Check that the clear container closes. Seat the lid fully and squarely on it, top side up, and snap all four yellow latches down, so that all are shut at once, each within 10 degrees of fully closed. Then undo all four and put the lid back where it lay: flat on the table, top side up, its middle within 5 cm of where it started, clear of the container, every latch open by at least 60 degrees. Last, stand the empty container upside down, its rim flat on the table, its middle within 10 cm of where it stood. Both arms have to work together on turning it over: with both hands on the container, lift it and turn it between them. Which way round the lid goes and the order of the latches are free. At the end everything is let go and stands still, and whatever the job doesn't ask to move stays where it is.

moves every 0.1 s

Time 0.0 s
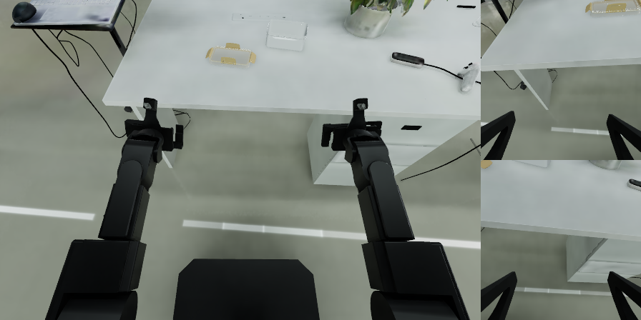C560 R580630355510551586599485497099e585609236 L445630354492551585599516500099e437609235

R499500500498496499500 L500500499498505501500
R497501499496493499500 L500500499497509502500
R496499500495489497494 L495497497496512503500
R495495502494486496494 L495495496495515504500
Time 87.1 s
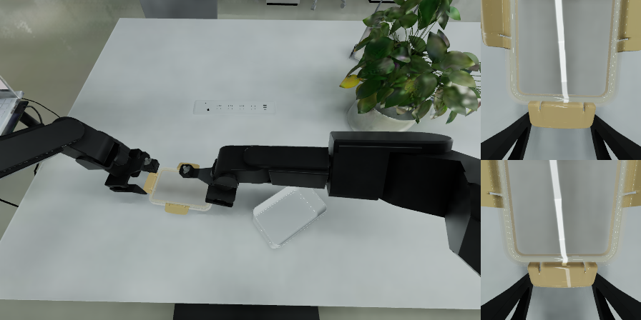C561 R486642304479598503513500599063e571572297 L435642310531595496486501401062e384551267

R503503500 L498503500
R502502500 L498502501
L498501501
L498501501
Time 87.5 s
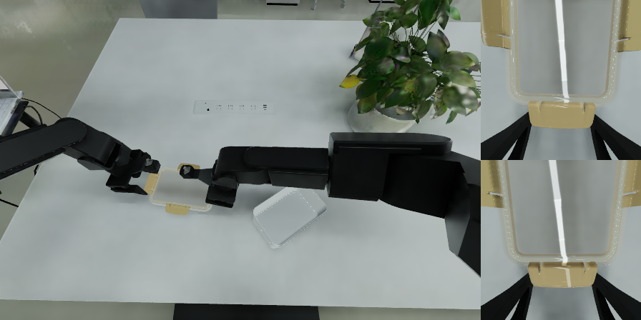C561 R486643303479598503514500599063e571572296 L436642310531595496486500401062e384551267

L498500501
L498500501
L498500501
L498500501
L498500501
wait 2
R500505500 L498505501
R500509500 L499509501
R501511500 L499511500
R502511499 L499510499
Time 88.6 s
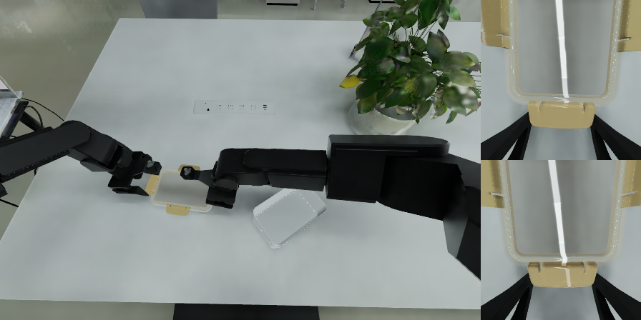C561 R485645304478598503514500599063e570573296 L435645311530595496486500401062e385552268

R502508500 L499506499
R502505500 L500502500
R501502499500500499529 L500501500500501500528
R502502500500500499529 L500501500500501500528
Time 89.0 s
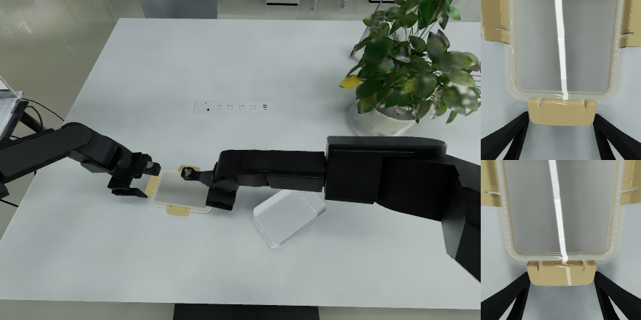C561 R486647304480598503514500599078e569573296 L433647311529596496488500401078e385553268

R501501499500499500521 L504500499500501499520
R499499498 L510497498500502498500
R498498498 L509497498
R498498499 L509497499
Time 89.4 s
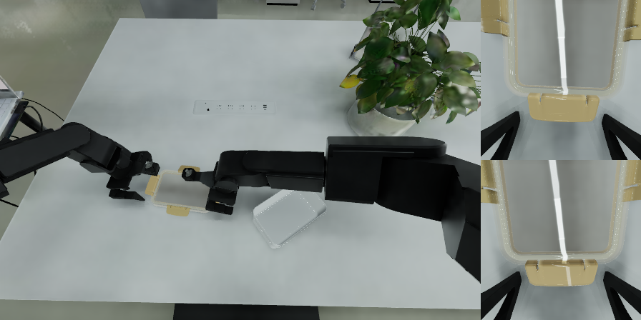C561 R486647304480598503514500599090e570573296 L433647311529596496487500401089e385553268

R499498499 L507498499
R502493499500500502500 L502493499500500497500
R505488500501500504500 L498488499500499495500
R507480500501500509500 L495481500499499492500
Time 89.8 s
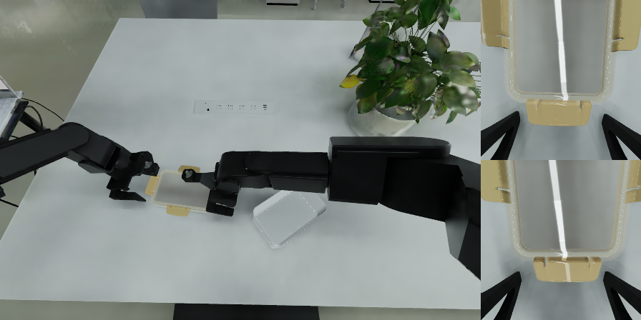C561 R486645302476597503513500599090e572573295 L434645309534594494486499401089e384552267

R509475503502501511500 L492475501499499490500
R506464504499503508500 L495473507501497493500
R502456503496505505500 L498474507501495496500
R502453502494507506487e520495497 L509477501499493494495
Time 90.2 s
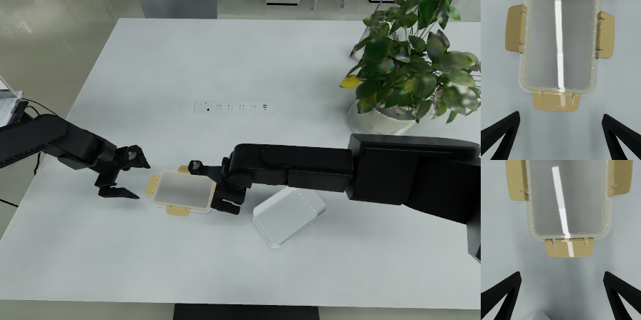C561 R489634301469595500518506598087e581572294 L434636309544589494492498400088e381547264

R509453507494509507487e525495494 L514478497499492494495
R514464506493510506493 L513483496500494495500
R521476503493510505492 L519490487498494494500
R525482500491510505491 L528494483497492493500
